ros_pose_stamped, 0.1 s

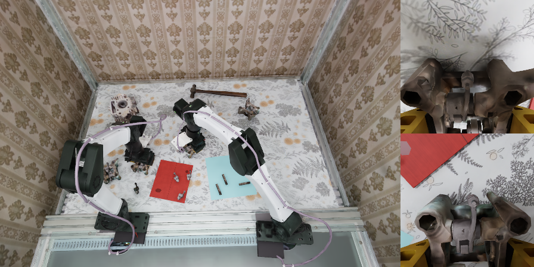R 327 66 57, -9 13 -99, 69 72 3, 53. L 245 274 35, -3 0 -100, -14 -99 1, 53. Camera -152 -30 946, 52 6 -85, 7 -100 -3
right_pose: {position: {x: 0.3269, y: 0.0661, z: 0.0571}, orientation: {x: -0.371, y: -0.925, z: -0.045, w: 0.068}}
right_gripper: {position: 0.0532}
left_pose: {position: {x: 0.2449, y: 0.2737, z: 0.0352}, orientation: {x: 0.997, y: -0.071, z: -0.017, w: 0.002}}
left_gripper: {position: 0.0534}

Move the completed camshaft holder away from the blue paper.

right_pose: {position: {x: 0.3154, y: 0.0671, z: 0.0510}, orientation: {x: -0.366, y: -0.926, z: -0.031, w: 0.085}}
right_gripper: {position: 0.0119}
left_pose: {position: {x: 0.2469, y: 0.2718, z: 0.0342}, orientation: {x: 0.998, y: -0.063, z: -0.008, w: 0.005}}
left_gripper: {position: 0.0127}
